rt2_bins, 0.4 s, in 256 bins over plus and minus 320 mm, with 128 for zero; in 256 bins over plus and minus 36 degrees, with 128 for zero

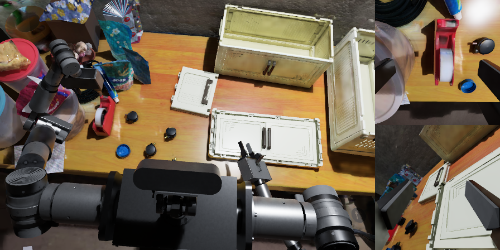R 299 -247 140, 94 32 -14, 12 -67 -73, 52. L 457 408 208, -1 -1 -100, -1 -100 1, 80. Camera -45 -16 1236, 35 1 -93, 7 -100 2

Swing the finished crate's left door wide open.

0 155 150 125 80 114 170 90 128 128 128 128 128 128 0
